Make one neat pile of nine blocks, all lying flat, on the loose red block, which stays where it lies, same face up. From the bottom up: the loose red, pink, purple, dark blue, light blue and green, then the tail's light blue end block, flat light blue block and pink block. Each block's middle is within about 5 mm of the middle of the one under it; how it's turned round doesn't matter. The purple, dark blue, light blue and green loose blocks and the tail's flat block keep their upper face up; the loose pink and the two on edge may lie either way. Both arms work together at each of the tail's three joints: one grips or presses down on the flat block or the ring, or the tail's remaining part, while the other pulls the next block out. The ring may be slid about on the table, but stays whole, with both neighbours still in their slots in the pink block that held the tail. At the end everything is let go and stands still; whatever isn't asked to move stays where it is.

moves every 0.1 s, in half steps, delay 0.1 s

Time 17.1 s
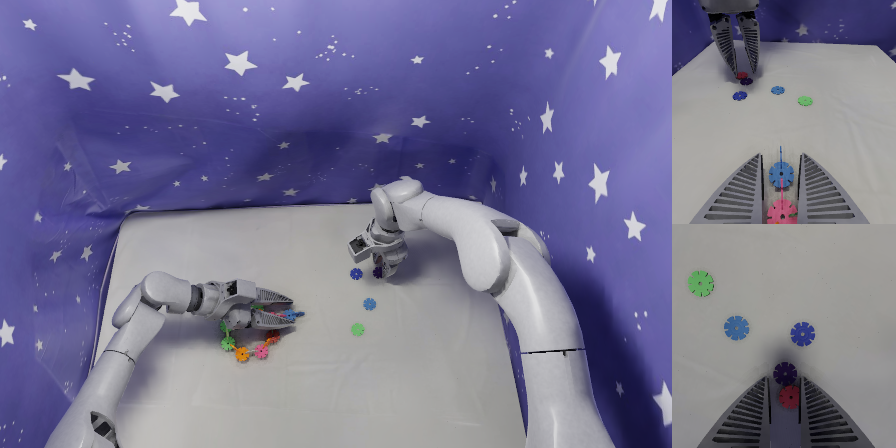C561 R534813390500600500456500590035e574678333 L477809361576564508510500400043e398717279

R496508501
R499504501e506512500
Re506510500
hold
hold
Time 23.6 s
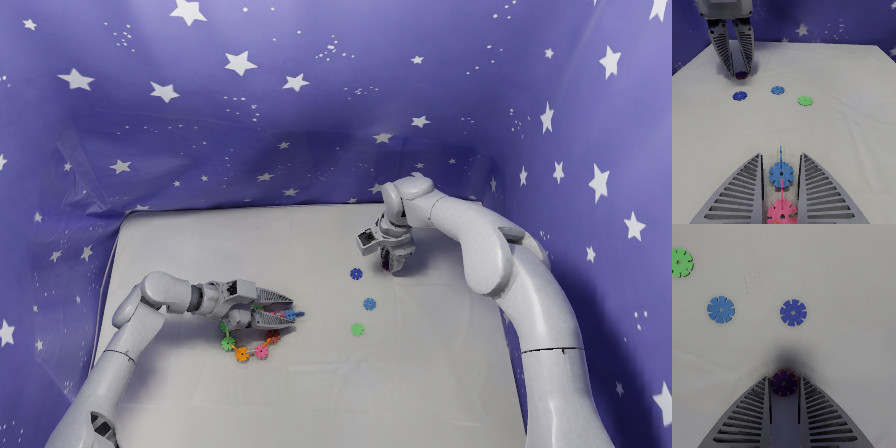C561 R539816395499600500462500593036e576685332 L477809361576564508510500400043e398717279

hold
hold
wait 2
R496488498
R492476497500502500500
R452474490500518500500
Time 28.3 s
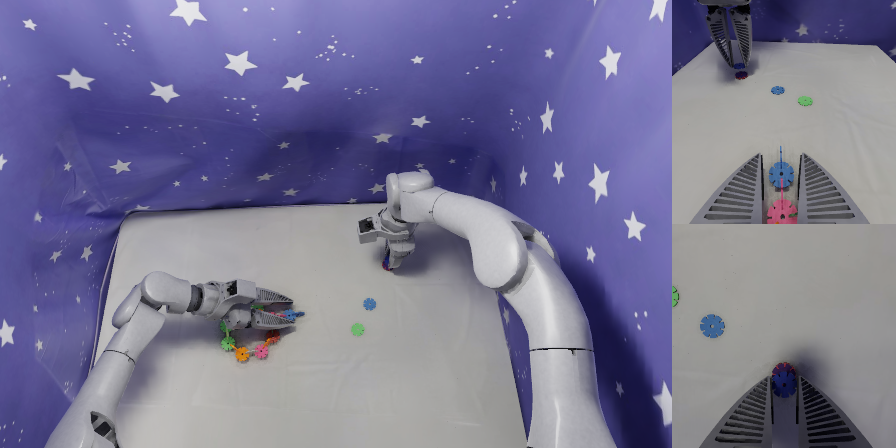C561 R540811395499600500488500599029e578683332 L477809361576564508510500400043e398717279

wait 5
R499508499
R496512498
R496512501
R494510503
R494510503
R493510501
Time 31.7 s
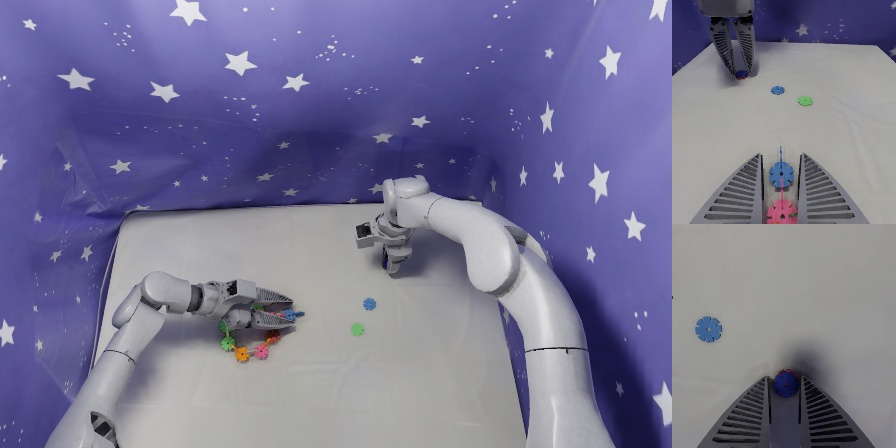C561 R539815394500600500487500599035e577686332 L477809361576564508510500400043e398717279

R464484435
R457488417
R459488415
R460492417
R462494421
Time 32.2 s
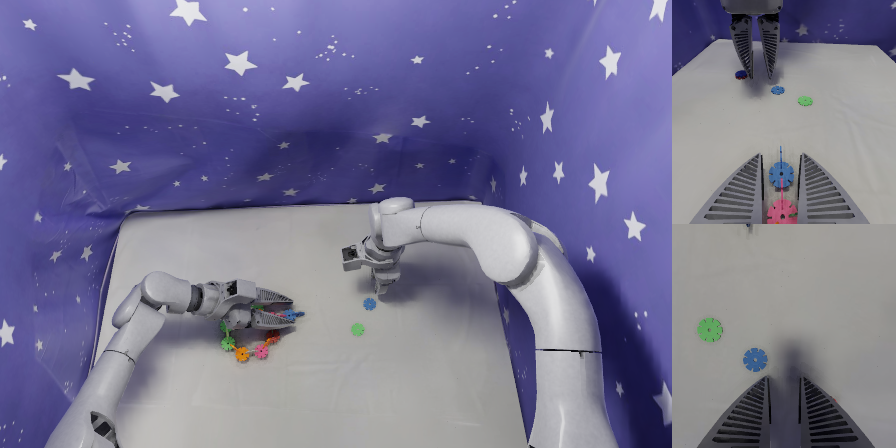C561 R529812377499600500487500599035e578676333 L477809361576564508510500400043e398717279

R479506451
R494514479
R502512493
R502508493
R502504496
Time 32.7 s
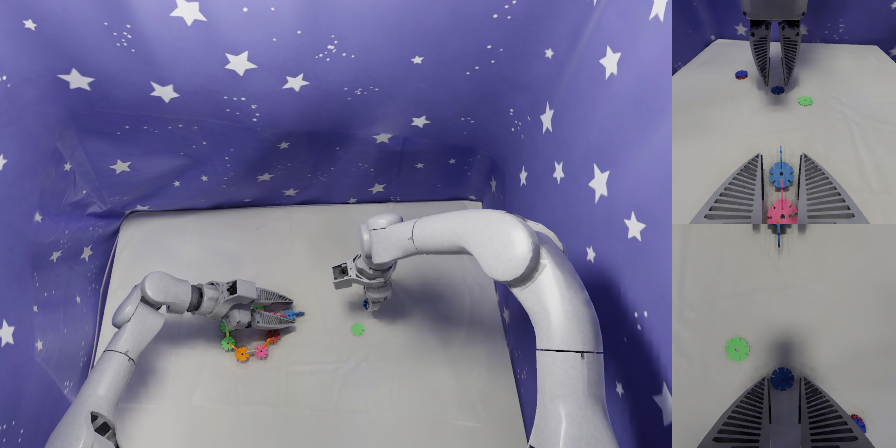C561 R525813369500600500487499599035e577674333 L477809361576564508510500400043e398717279

R502504496
R503504497
R503502497
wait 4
R503508500
R503516500500498497500
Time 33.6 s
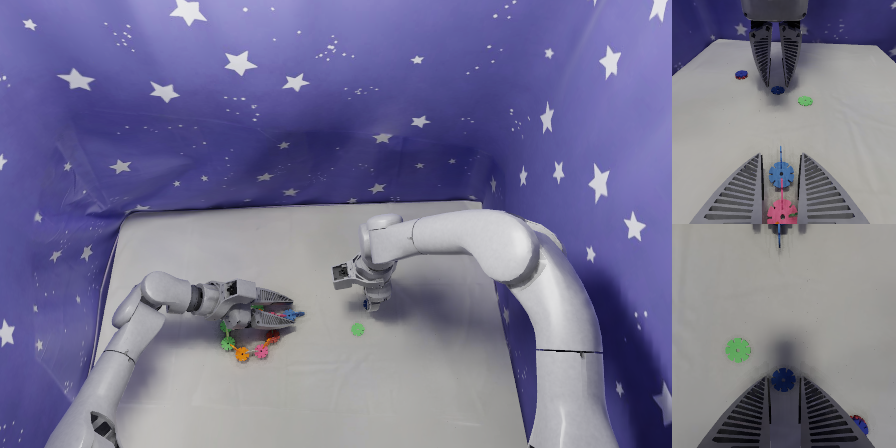C561 R525814369499600500488500599035e577674333 L477809361576564508510500400043e398717279

R503520500
R503520500
R504514502
R501510501
R501508504
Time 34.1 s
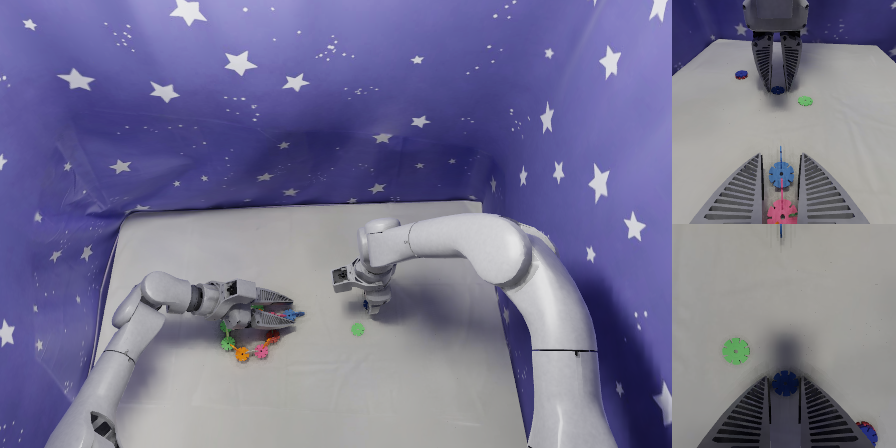C561 R526817368501600500488500599035e575677333 L477809361576564508510500400043e398717279

R501508504
R501504504
R501500501
R501498501500498500495
R501498501500498500495
R501500501500498500495
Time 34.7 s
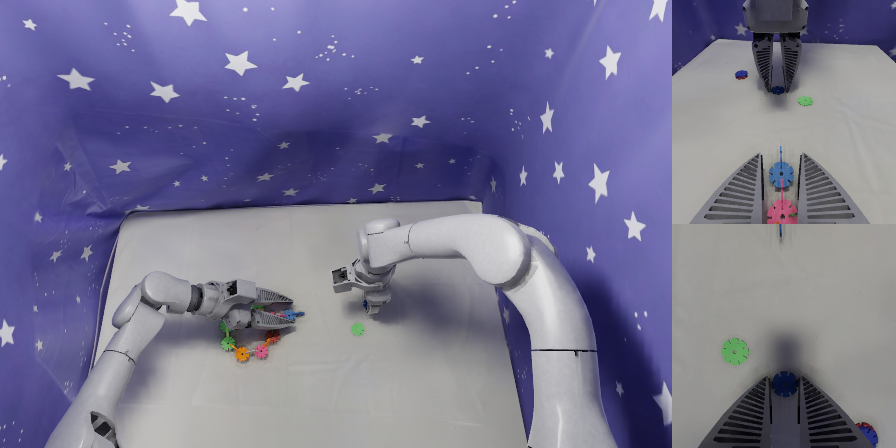C561 R526818368501600500488500599031e575677333 L477809361576564508510500400043e398717279

R500498500500498500495
R500498500500498500495
R500498500500500500495
R501484501500500500509
R501470501
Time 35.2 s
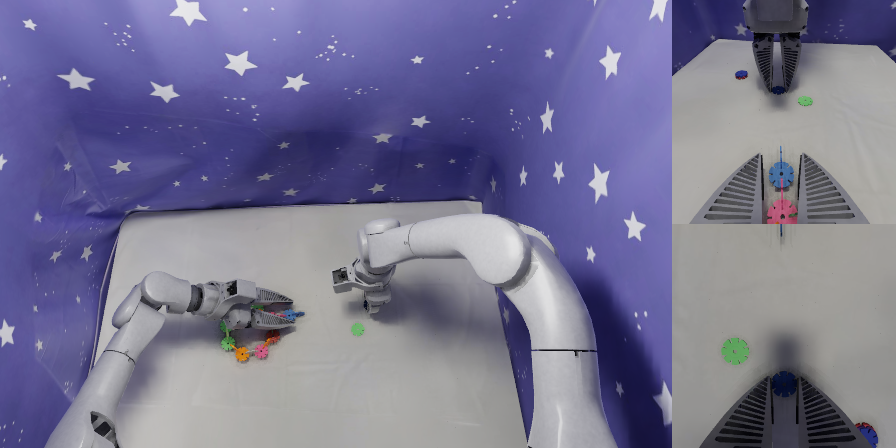C561 R526818368501600500487500599029e576677333 L477809361576564508510500400043e398717279

R507466516
R513470529
R525478556
R537484575
R540488581
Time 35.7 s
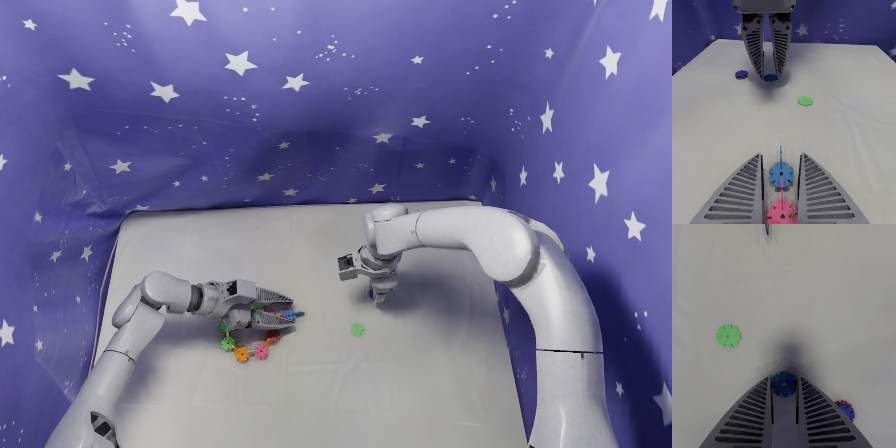C561 R530811375501600499487501599029e577674333 L477809361576564508510500400043e398717279

R540492575
R540494572
R539496571
R524508543
R509518519
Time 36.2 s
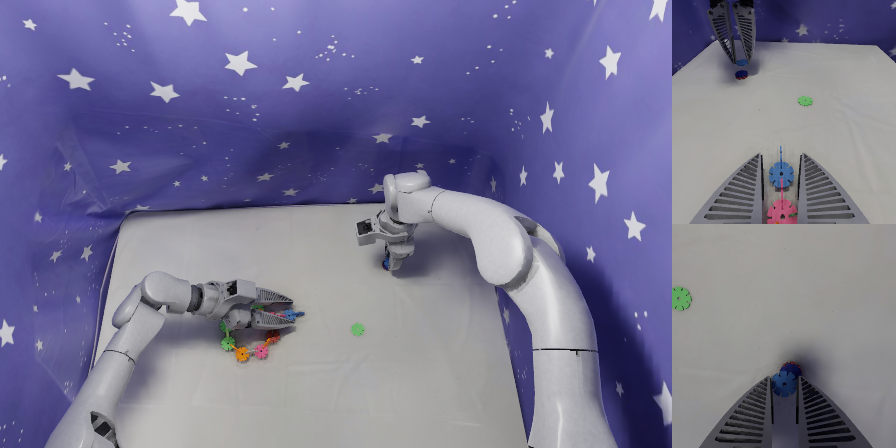C561 R540809394501600500487500599029e578679333 L477809361576564508510500400043e398717279

R501516501
R500508500
hold
hold
hold
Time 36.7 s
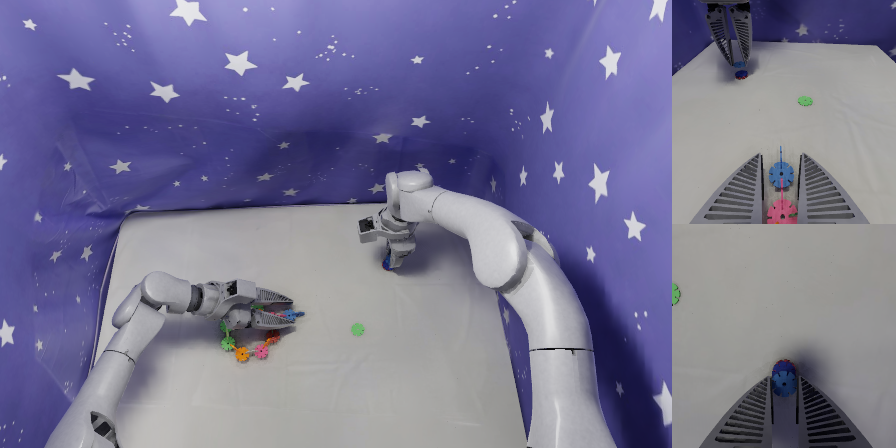C561 R541811395501600500488500599029e578683332 L477809361576564508510500400043e398717279

R497508497
R496512498
R494514500
R494514500
R494510500
R494508500
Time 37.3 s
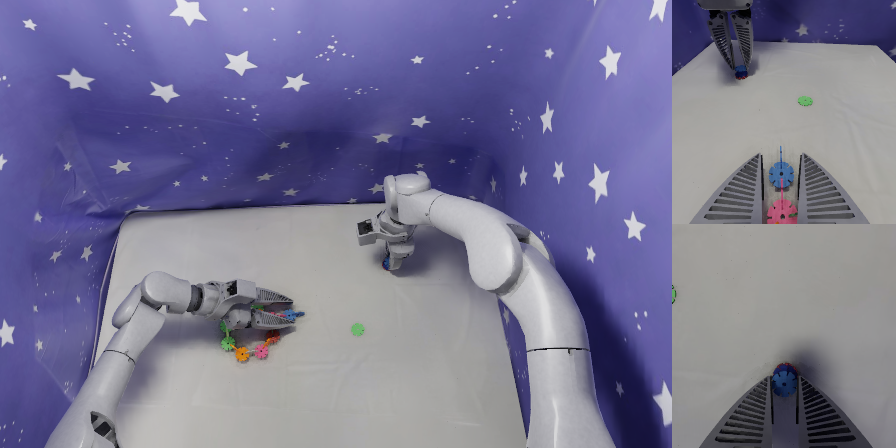C561 R540813395501600500487500599029e577685332 L477809361576564508510500400043e398717279

R493508501
R493508501
R494508500
R496508498
R496506498
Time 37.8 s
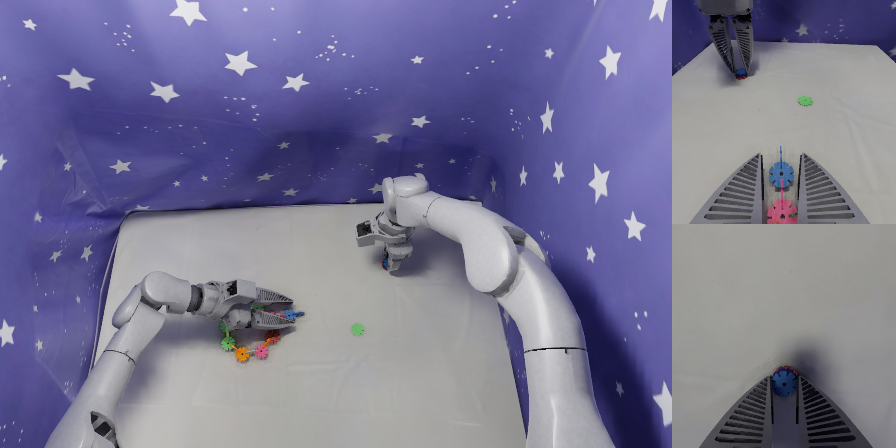C561 R540815395501600500487500599029e576687332 L477809361576564508510500400043e398717279

R496502501
R496500501
hold
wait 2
R497500500501500501514
R497500500501500501506
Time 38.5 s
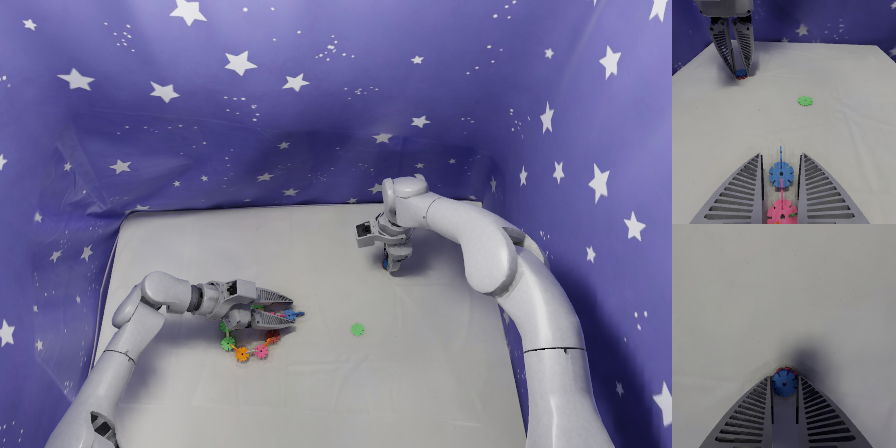C561 R540816395501600500487500599032e576687332 L477809361576564508510500400043e398717279

R498496504
R497496506
R498496504
hold
hold
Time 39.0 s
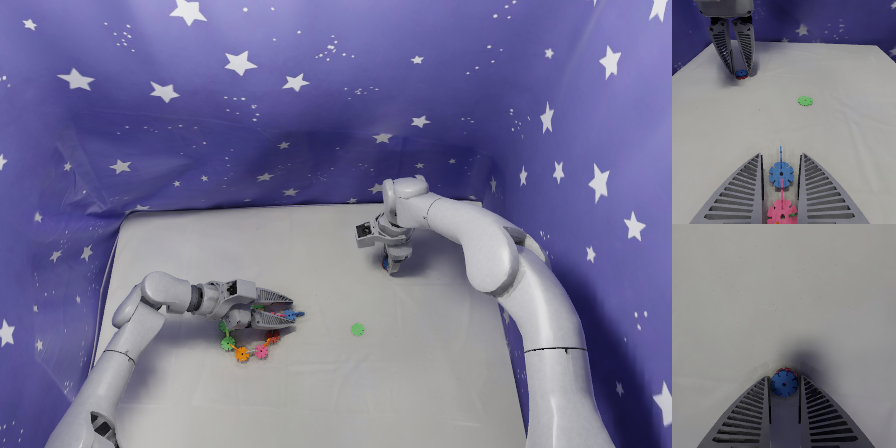C561 R540816395500600500487500599035e577687332 L477809361576564508510500400043e399717279

R499490499 L499506501
R497480497 L497514500500496500500
R481480465 L499518499
R465488434 L499520499500494500500
R459492415 L499518501e498494504
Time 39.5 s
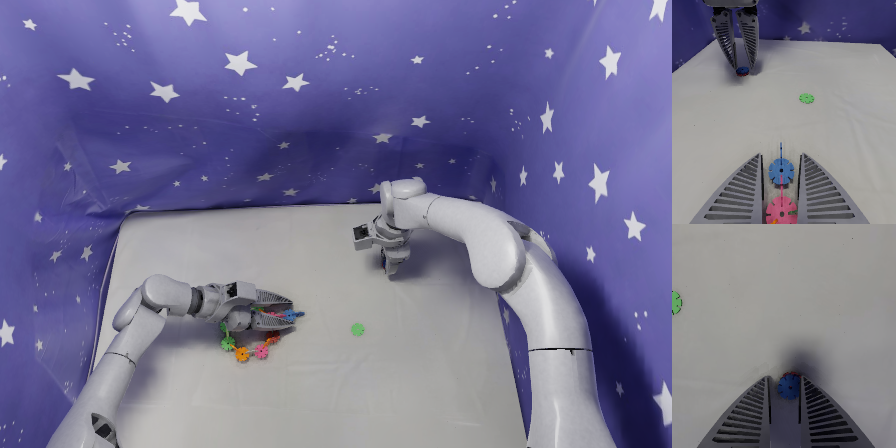C561 R536813390500600500487500599035e577682333 L477812361576564509512500401043e399718279

R462494415 L499518499e501492510
R462494415 L494510505
R462496415 L497508508
R460496414 L500506503
R462498412
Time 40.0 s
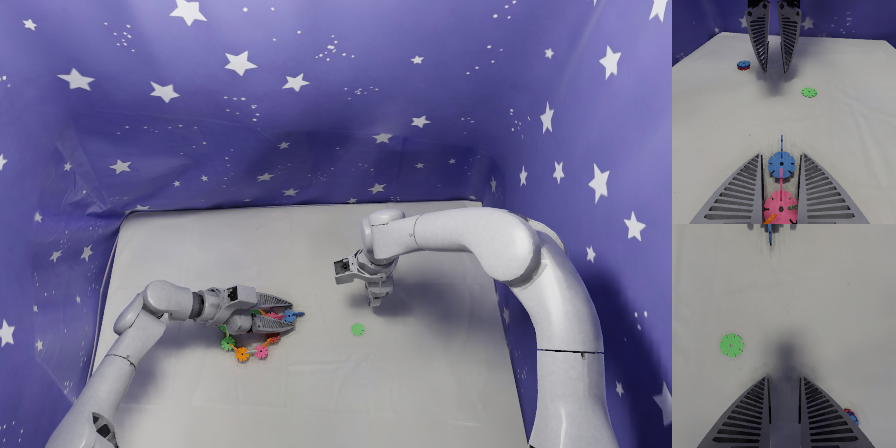C561 R525812369500600501487499599035e577673333 L477815361576564510513500401043e399718279

R465500415
R467502421
R483510450 Le500488511
R497520476 Le498488513
R503518489 L496496507
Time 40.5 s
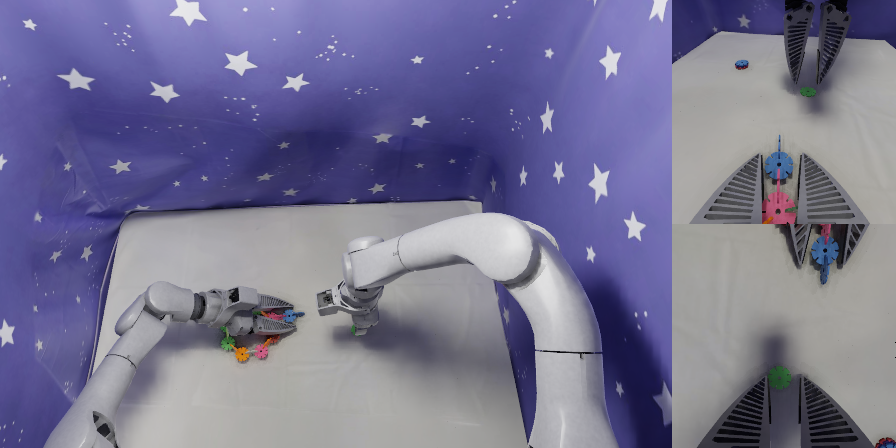C561 R517812354500600501487499599035e573672333 L477816360576564510513500401043e399717280

R503510492 L498496504
R504504496
R506504495
R506504495
R506504495
R504504496
R503504497
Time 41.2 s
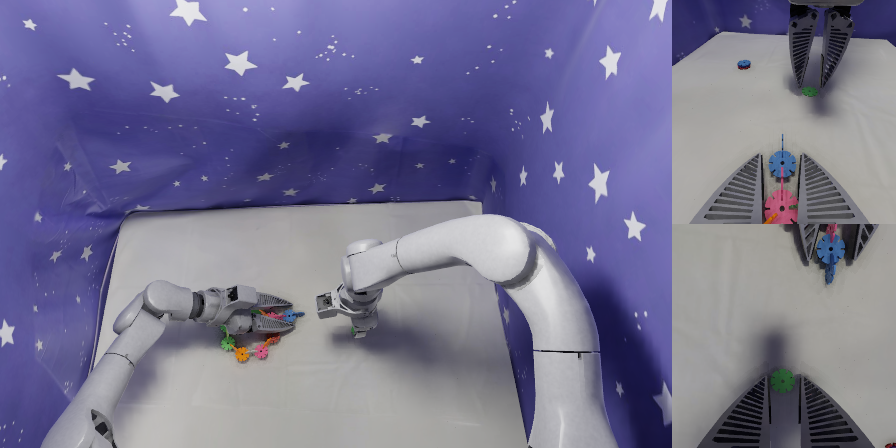C561 R517814353500600501487499599035e573673333 L477815361576564511514500401043e399716281

R504502499
R504502499
hold
hold
hold
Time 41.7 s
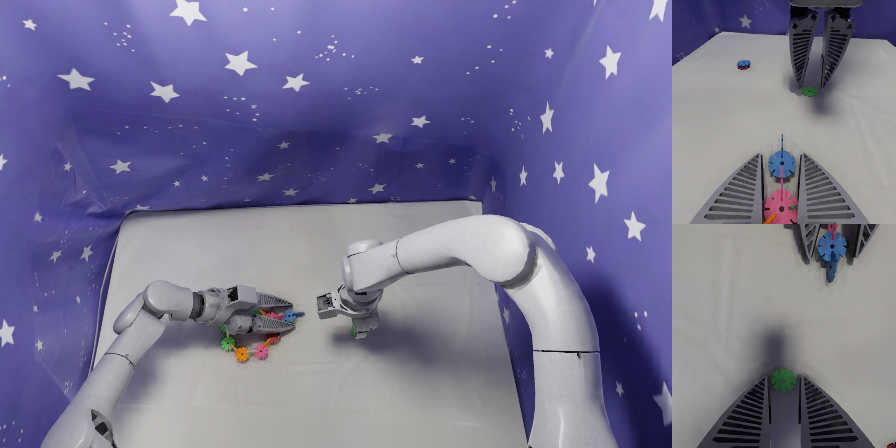C561 R517814353500600500487500599035e573673333 L477815361576564511514500401043e399716281

R500506500
R500514500
R500518500
R497518503
R496512504
R496508507
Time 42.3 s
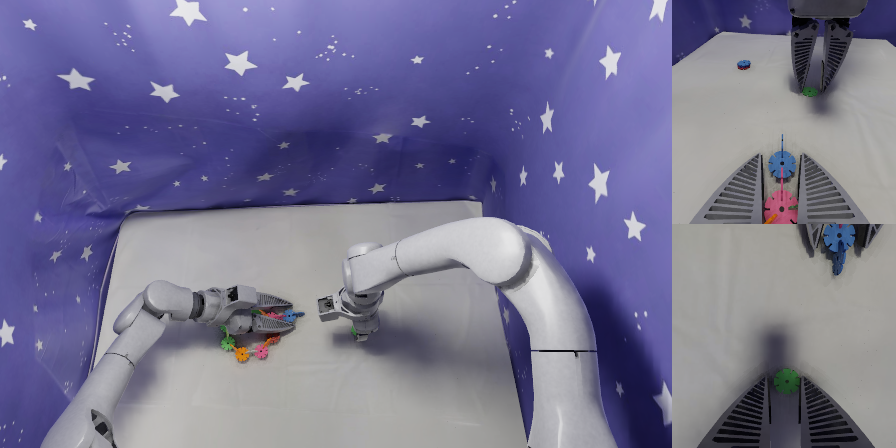C561 R518817352501600499488501599035e573675333 L477815361576564511514500401043e399716281

R496506507
R496508507 Le500490508
R496506507 L500500500500500500495e500490511
R496500507 L497496506501500501495
R496500504501498501495 L500500500500500500495
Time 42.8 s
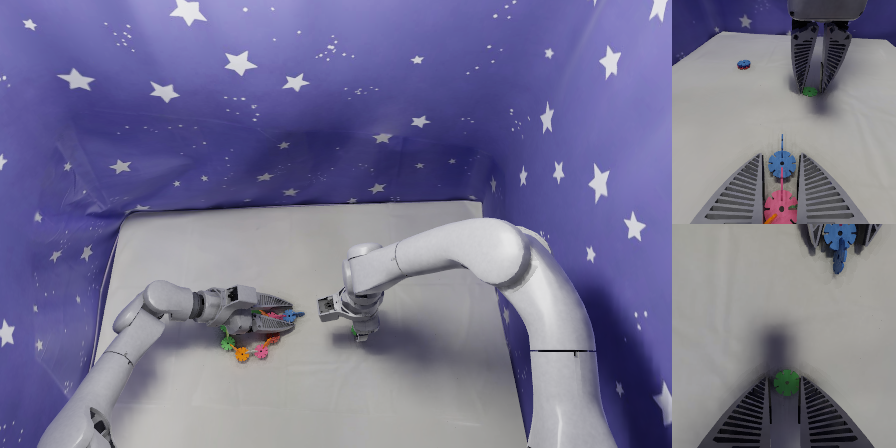C561 R518818352501600499488501599034e573676333 L477815361576564511513500401040e398715282

R497494506501498501495 L499504499499500499495
R497494506501498501495 L499504499499500499495
R497496506501498501495 L503502497500500500495
R496496507501498501495 L501498499500500500495
R496496507501498501495 L499500499500500500495
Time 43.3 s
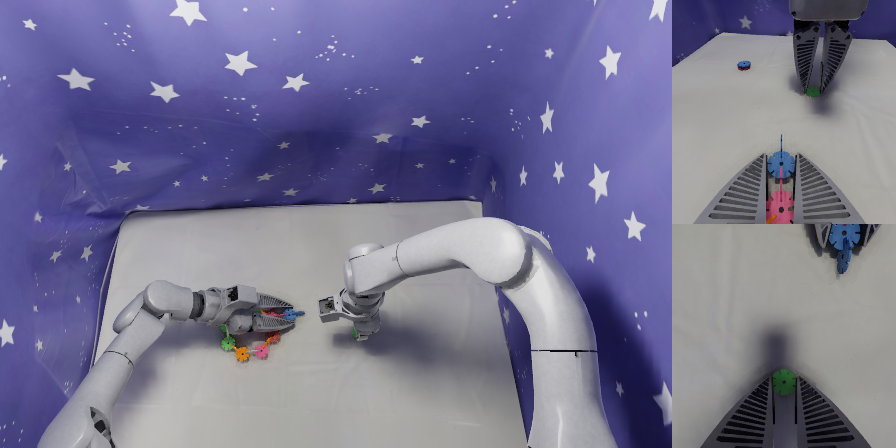C561 R518817351501600499488501599025e573676333 L477815361576564511513501401032e398715282

R496496507501498501495 L499502499500500500495
R496498507501498501495 L500502500500500500495
R498498504 L500500500500500500507
hold
hold
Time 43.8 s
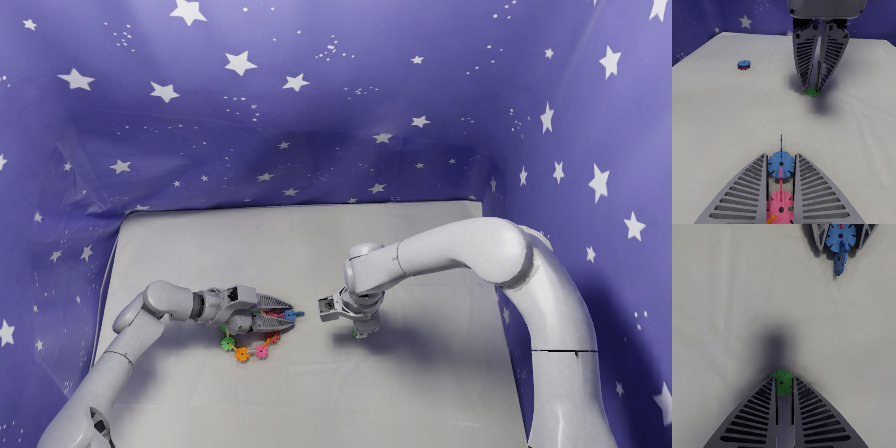C561 R518817352500600500487500599018e573675333 L477816361576564511514500401031e398715282

hold
R499486501 L500494500
R500470500 L500490500
R505464511 L510492502500492500500
R508466520 L520496506500482500500
R521478549 L524504502499478501500
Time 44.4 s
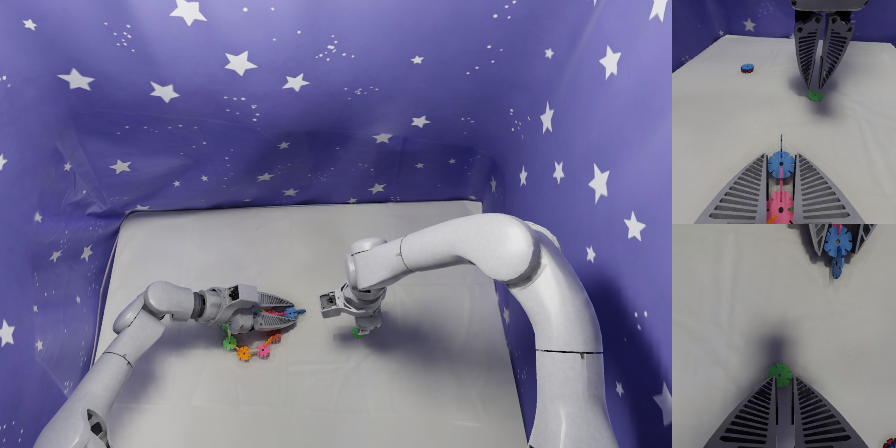C561 R519812353500600500487500599018e575672332 L478814362576564514517501402031e397714280

R534488572 L524506497499478501500
R541492582 L524504497497478500500
R540492581 L523506495497478500500
R540492581 L523506498499478501500
R540494578 L524506497499478501500
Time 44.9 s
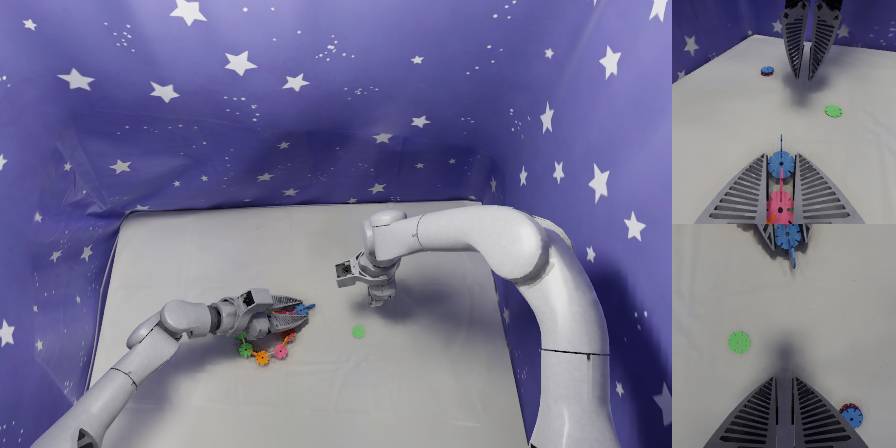C561 R528809371500600500487500599018e578671332 L485814364571564529537500407031e394712274

R539498576 L526504498499480501500
R539498576 L526504498499480501500
R539500573 L526502498500478500500
R539502571 L526504498500478500500
R524512543 L527506497497478500500e506528478
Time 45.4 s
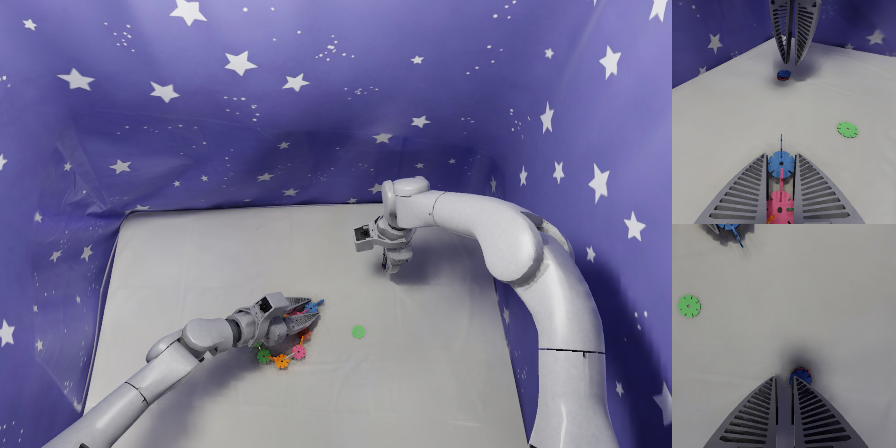C561 R539807390500600500487500599018e580676332 L491814365564564542554501416031e394713270

R509520519 L530502500497478500500e511534479
R501518501 L530506491497480500500
R500510497 L527504494499484499500
R499506496 L518500499499488499500
R500504497 L513500499500492500500
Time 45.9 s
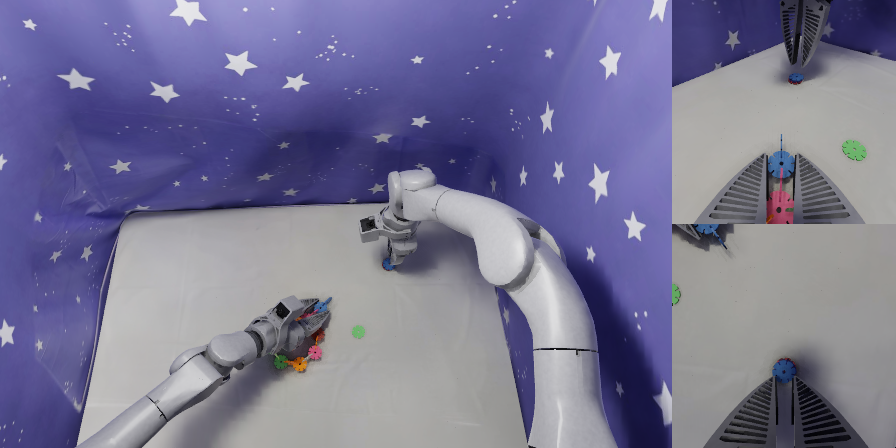C561 R541809395500600500487500599018e579681332 L496814366556564552568500427031e396719266

R500504497 L506504500
R500504497 L504508499
R500504497 L500508500
L499504501
hold
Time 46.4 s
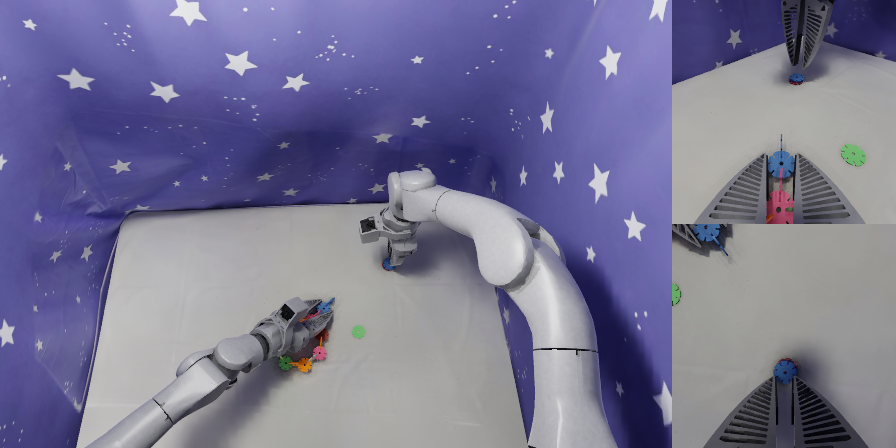C561 R541809395500600500487500599018e579681332 L498815366555564553570500428031e397721266

hold
hold
R480502467
R461504432
R450498415500502500506
R450494418501502501506
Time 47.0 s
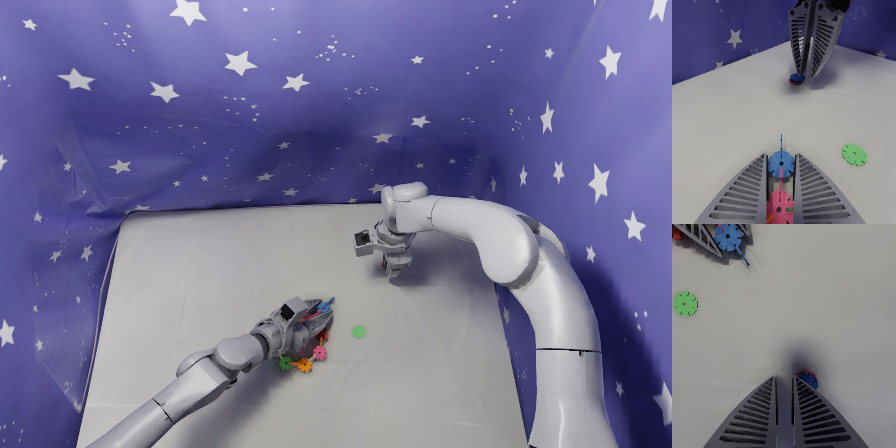C561 R537812385500600500487500599019e580678332 L498815366555564554570500428031e397721266

R449494416501500501508
R450494415500500500505
R452496416500500500507
R452498416500500500505
R453500418500500500507
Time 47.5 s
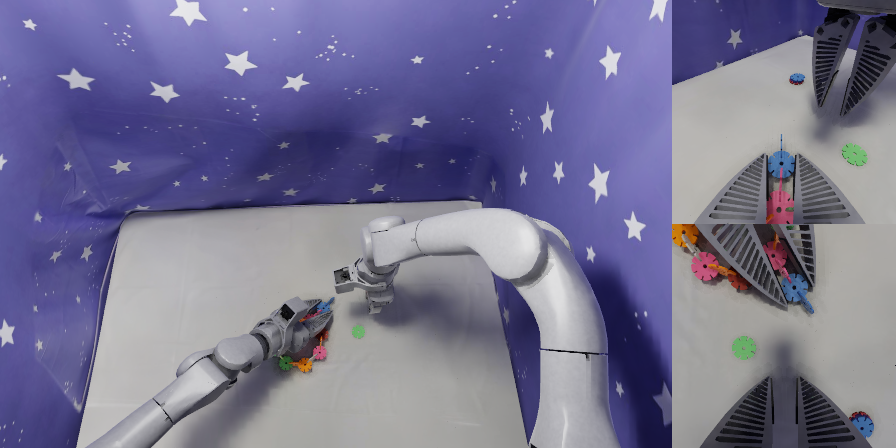C561 R525812364500600500487500599029e578672332 L498815366555564554570500428031e397721266

R456500421500500500505
R473506451
R489514477
R496510490
R497502494
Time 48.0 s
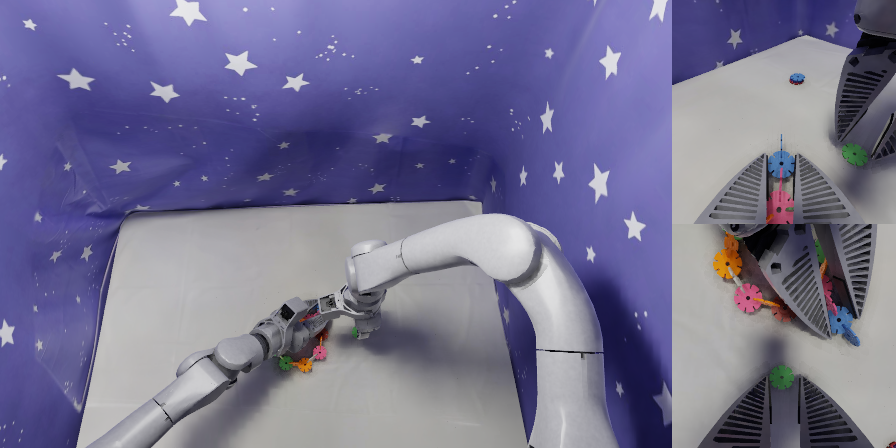C561 R518814352499600500486500599034e575673333 L498815366555564554570500428031e397721266

hold
R497498497
R497498497
R496498498
hold
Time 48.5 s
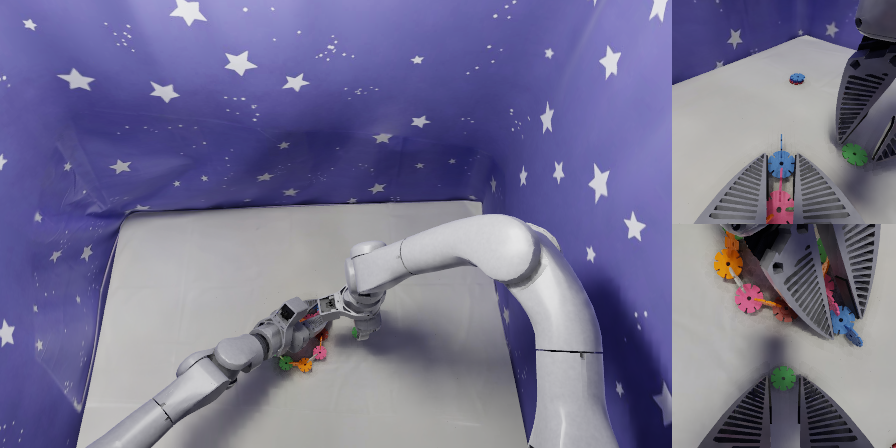C561 R518814351500600500487500599034e575673333 L498815366555564554570500428031e397721266

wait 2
R500506500
R500512500
R499510501
R500510503
R503510503
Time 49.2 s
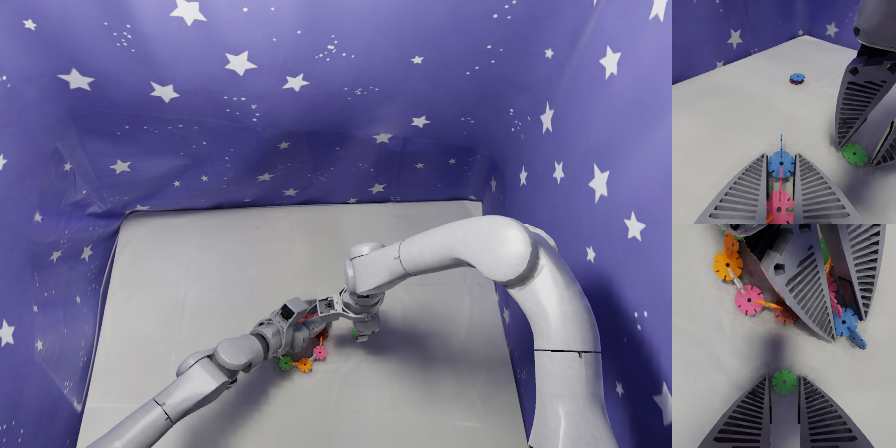C561 R517815351499600500487500599034e574674333 L498815366555564554570500428031e397721266

R503512503
R503510503
R504508504
R503508506
R503508506
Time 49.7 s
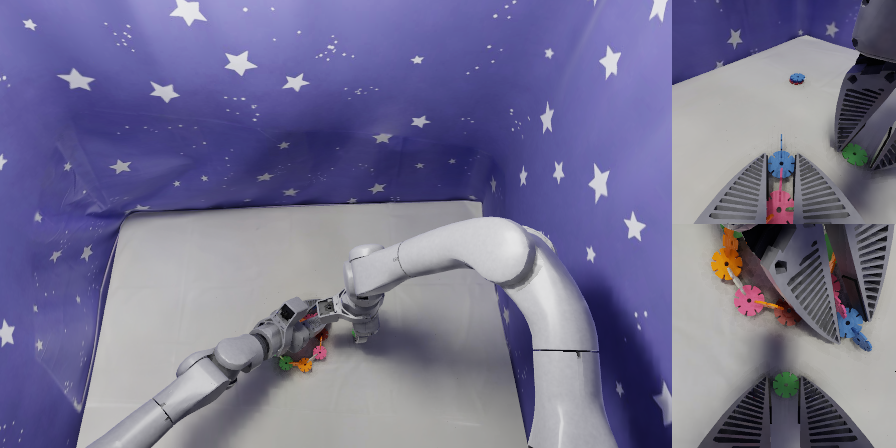C561 R517817351499600499487501599034e574676333 L498815366555564554570500428031e397721266

R504508504
R505506506
R504504507
R504504507
R504504507
R504504507
R504504507
R504504507
R504504507
R504504507
R504504507
R504504507
R504504507
R504504507
R504504507
R504502507
R504502507
R504504507
R504504507
R504504507501500499495
R504504507501500499495
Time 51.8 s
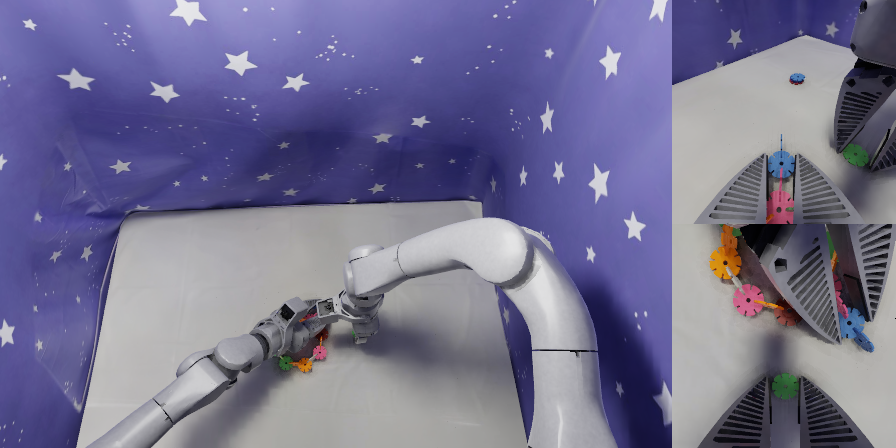C561 R517818351499600499487501599032e574676333 L498815366555564554570500428031e397721266

R504502504501500499495
R504500502501500499495
R504500502500500500495
R504500502500500500495
R504486502500500500509
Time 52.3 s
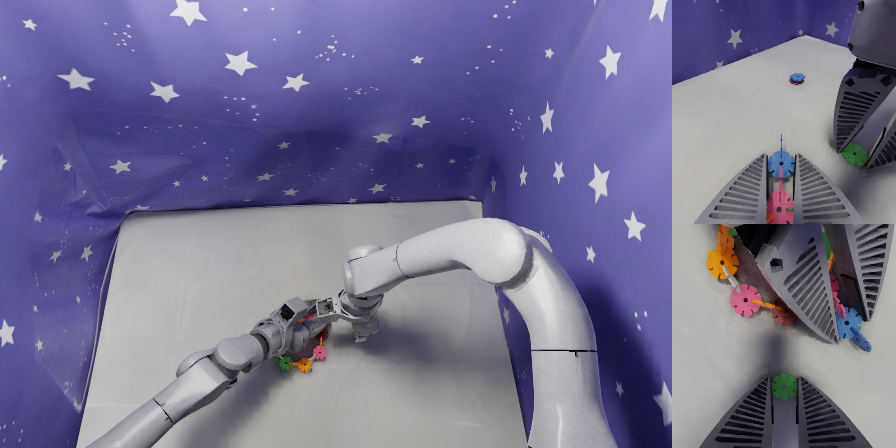C561 R517818351500600500488500599029e573676333 L498815366555564554570500428031e397721266

R503472500
R505466509
R507466513
R520476539
R532484563
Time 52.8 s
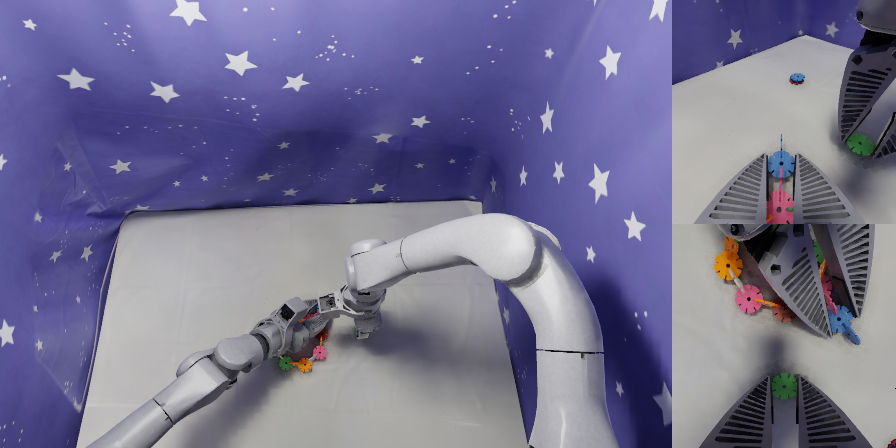C561 R519813352500600499488501599029e575672333 L498815366555564554570500428031e397721266

R540490581
R538490579
R538490579
R538492579
R539494576
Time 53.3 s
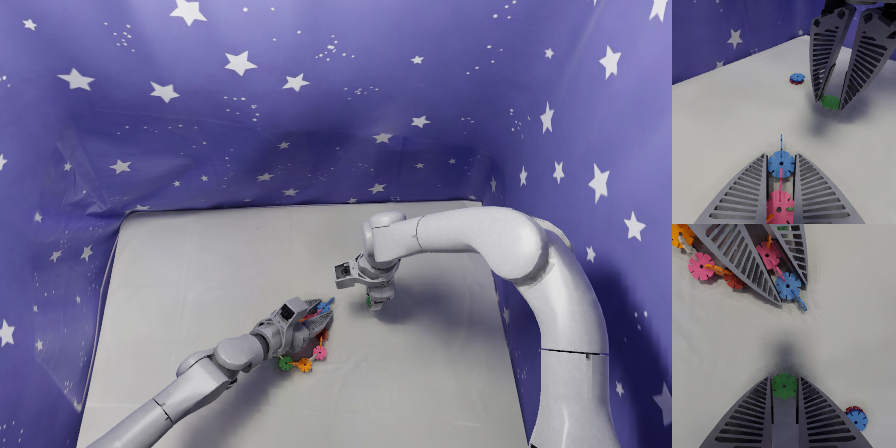C561 R527810370500600500488500599029e579672332 L498815366555564554570500428031e397721266

R540496572
R542496571
R542498571
R540500569
R539500565
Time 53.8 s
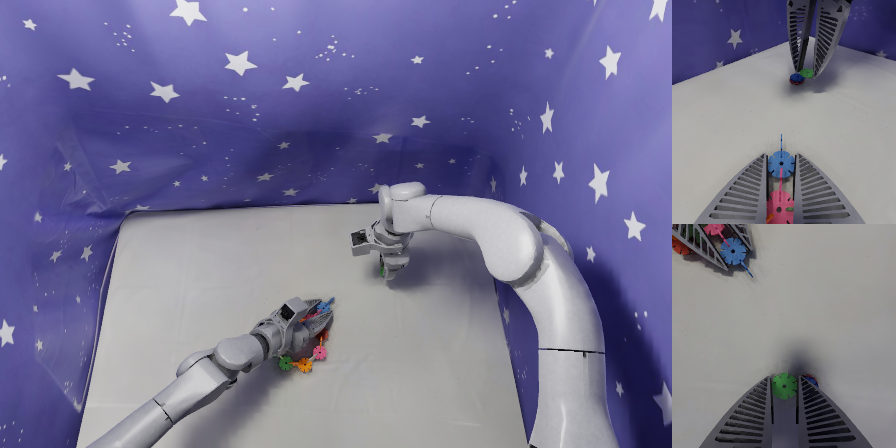C561 R537808388499600500488500599029e580676332 L498815366555564554570500428031e397721266

R526510539
R515518516
R507514502
R507506499
R507502499
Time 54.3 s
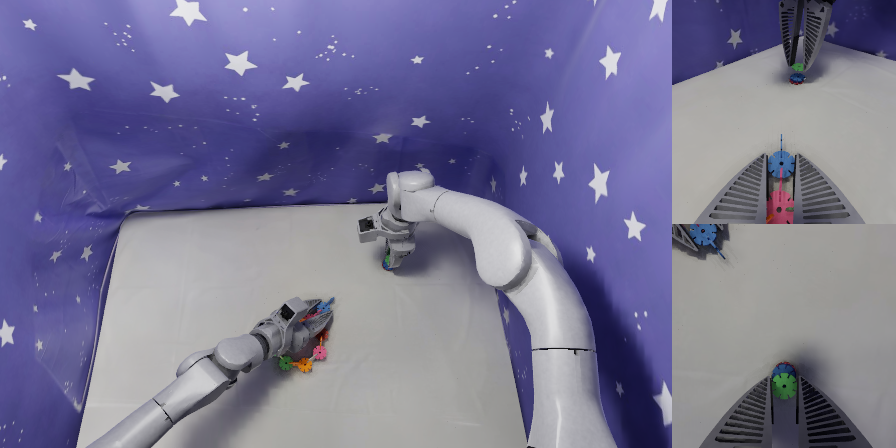C561 R540810395499600500488500599029e579682332 L498815366555564554570500428031e397721266

R507502499
R507502499
R507502499
R504500499
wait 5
R496506501
R493512501
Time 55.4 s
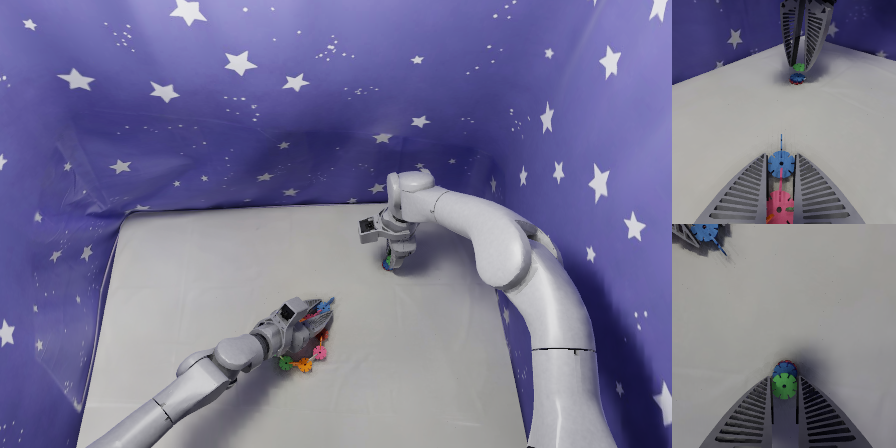C561 R541810395500600500488500599029e579683332 L498815366555564554570500428031e397721266

R494512500
R493510498
R492510500
R492512500
R492510500
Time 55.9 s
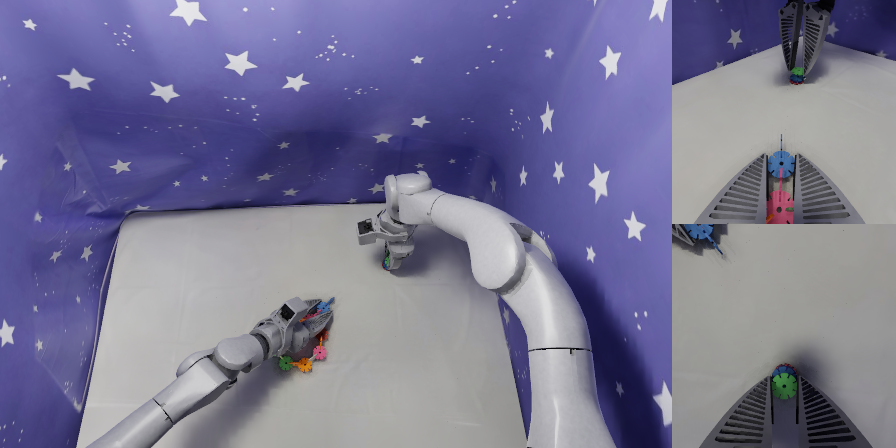C561 R540813395500600500488500599029e578685332 L498815366555564554570500428031e397721266

R492508500
R494508500
R494506500
R494502500
R494500500
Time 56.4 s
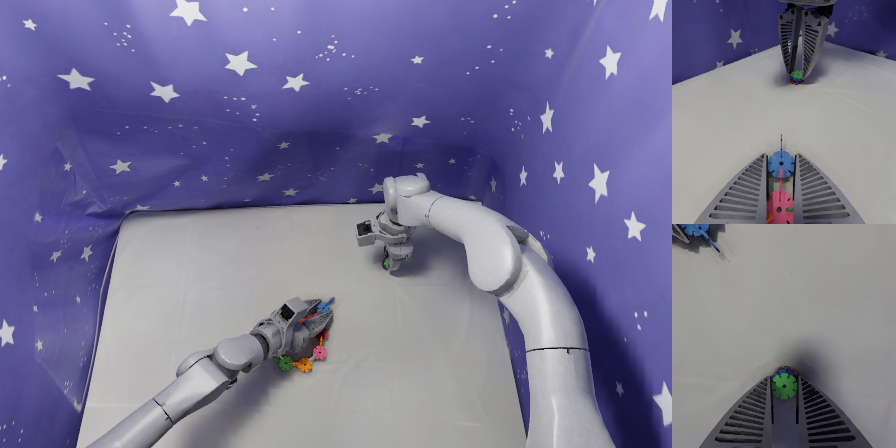C561 R540815395500600500488500599029e577687332 L498815366555564554570500428031e397721266

R494500500
R494500500
R494500500
R496500501
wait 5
R500500500500498500514
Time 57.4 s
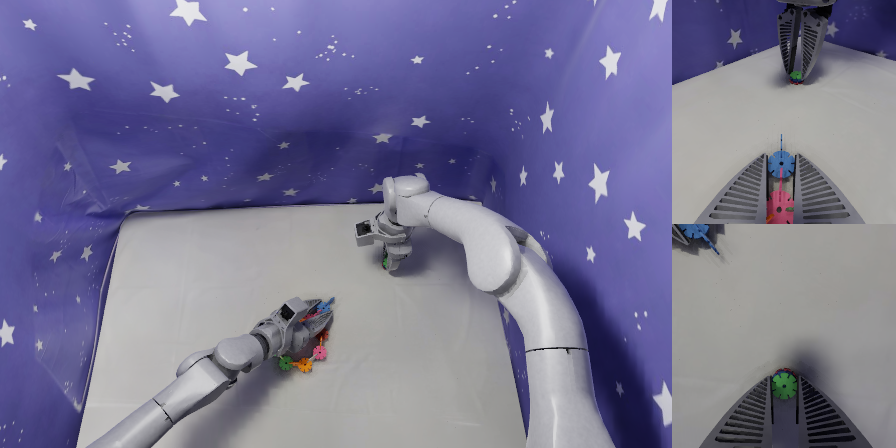C561 R539815395500600500488500599029e577687332 L498815366555564554570500428031e397721266

R500500500500498500506
hold
hold
hold
hold
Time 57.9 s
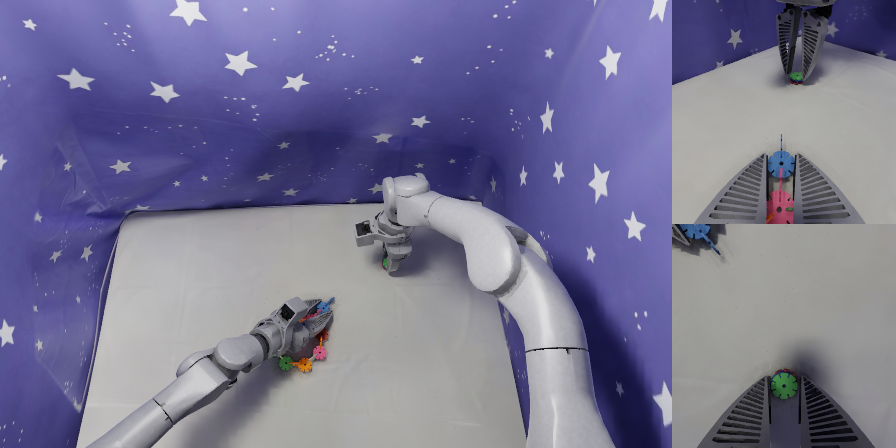C561 R539815395500600500487500599035e577686332 L498815366555564554570500428031e397721266

hold
R497488497
R492474494500496500500
R458470476498480507495
R428474458494466514495
R407478447492458518495
R407480445492456518500
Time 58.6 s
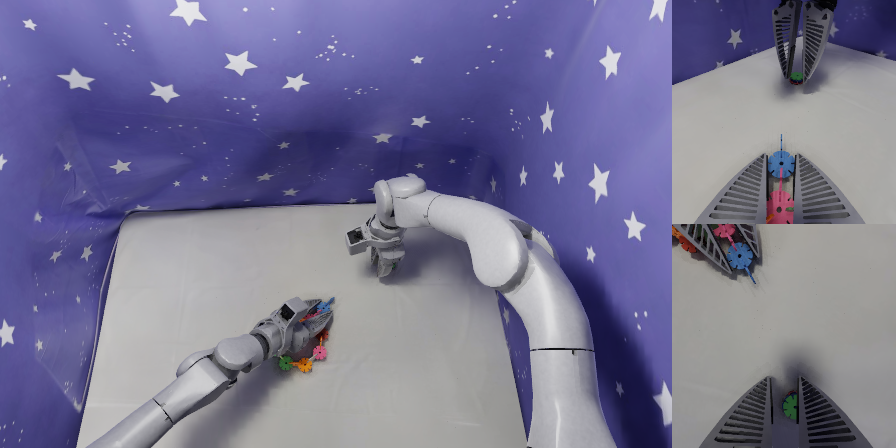C561 R529811388494600496470502595030e577682333 L498815366555564554570500428031e397721266

R408480443494456517495
R407480442494456517495
R407480442492456518495
R410482442492456518495
R443500463494474511500
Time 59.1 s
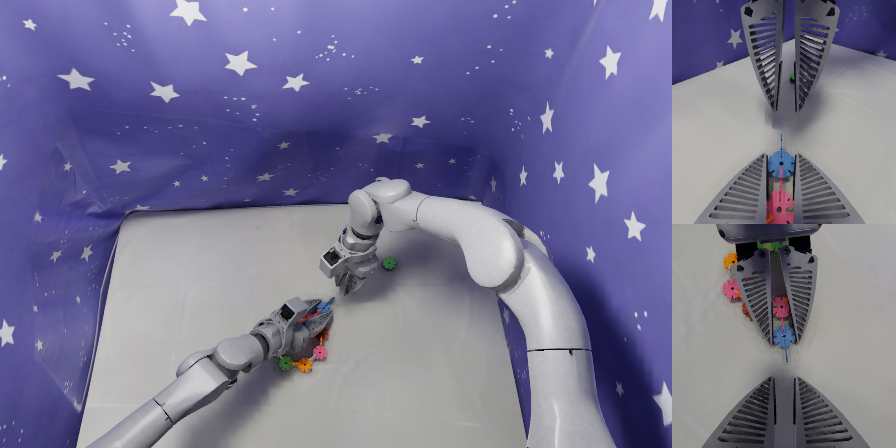C561 R507806374483597485436501577021e574681333 L498815366555564554570500428031e397721266

R472512482498490504500
R490512495
R493504498
hold
hold
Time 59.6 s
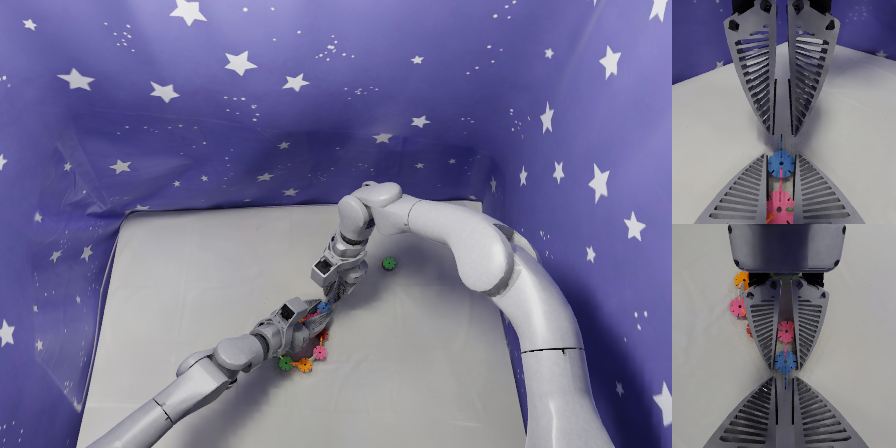C561 R502807370482597482430500571018e572684333 L498815366555564554570500428031e397721266

hold
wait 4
R500508500
R500514500
R499516501
R500516503
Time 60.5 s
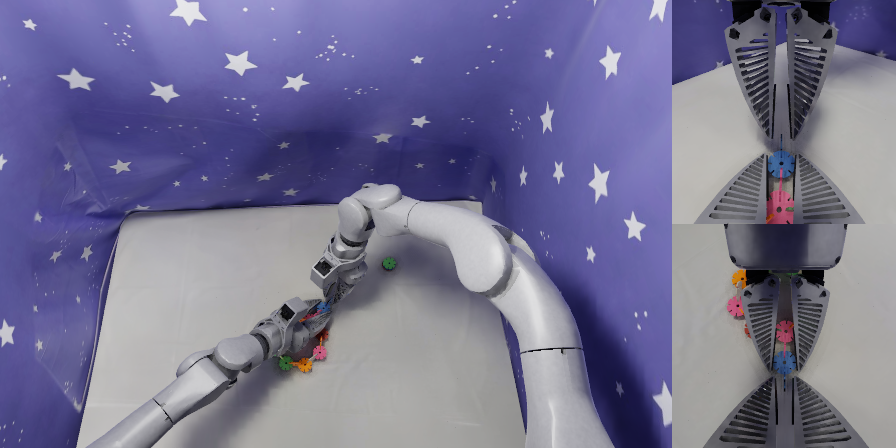C561 R501809370481597482430500571018e571686332 L498815366555564554570500428031e397721266

R500510500
R500510500
R501510501
R503510500
R503510500
